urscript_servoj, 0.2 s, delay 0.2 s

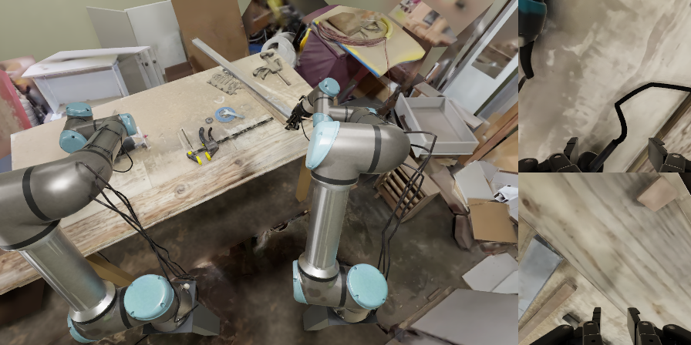R joints 81 -56 90 -135 -63 -84, 737 -168 82, 23 42 -88, -96 25 -13, 32. L joints 105 -67 96 -105 -71 -130, 474 658 102, -30 26 -92, -61 -79 -2, 75. Camera -143 -10 1034, 55 -1 -84, -4 -100 -2
servoj([1.4148, -0.9765, 1.5691, -2.3524, -1.1050, -1.4578]) # right
rq_move(163) # right
servoj([1.8299, -1.1729, 1.6679, -1.8295, -1.2404, -2.2676]) # left
rq_move(36) # left

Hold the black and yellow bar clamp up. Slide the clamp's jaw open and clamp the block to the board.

servoj([1.6176, -0.6695, 0.8776, -1.7548, -1.3410, -1.8802]) # right
rq_move(161) # right
servoj([1.6231, -1.0619, 1.4769, -1.6163, -1.4395, -2.8576]) # left
rq_move(35) # left
